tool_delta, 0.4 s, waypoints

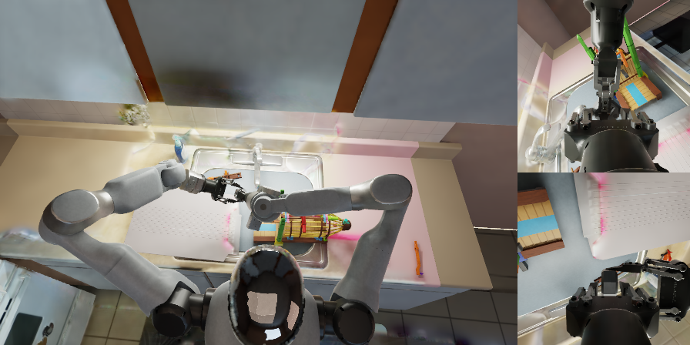R -62 1065 553, -33 76 55, -90 -44 7, 40. L -63 1057 543, 78 62 7, -28 45 -85, 51. Camera 1228, 1 85 52, 100 -1 0

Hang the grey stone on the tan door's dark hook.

R501500494500500500505 L500500500500500500459
